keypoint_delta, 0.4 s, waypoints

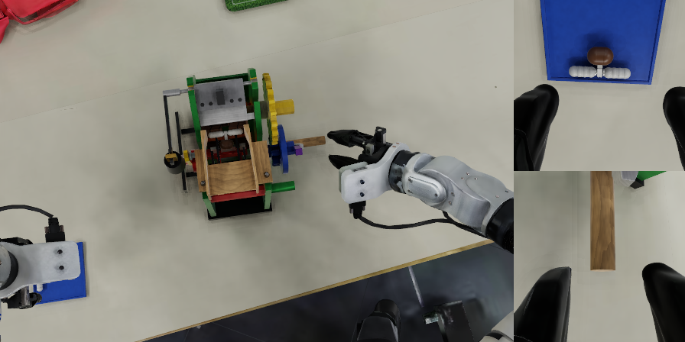R 118 770 236, -71 54 45, -10 -71 70, 34. L -306 752 48, -1 100 2, 16 2 -99, 49. Camera 835, 0 97 25, 100 0 0

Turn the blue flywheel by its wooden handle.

R472522517498497501499504496 L500500500500500495499500504
